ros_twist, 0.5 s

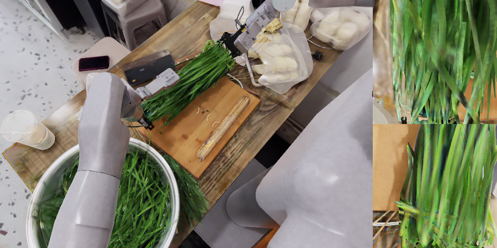R 431 -234 79, 33 50 -80, 88 14 45, 26. L 453 113 58, 17 -22 -96, -98 2 -17, 0. Camera 141 236 751, 27 -27 -92, -72 -69 0

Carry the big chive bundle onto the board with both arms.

right_twist: {linear: {x: -0.001, y: -0.001, z: -0.037}, angular: {x: 0.00, y: 0.00, z: -0.01}}
right_gripper: {position: 0.026}
left_twist: {linear: {x: -0.002, y: -0.003, z: -0.037}, angular: {x: -0.01, y: -0.01, z: 0.01}}
left_gripper: {position: 0.000}
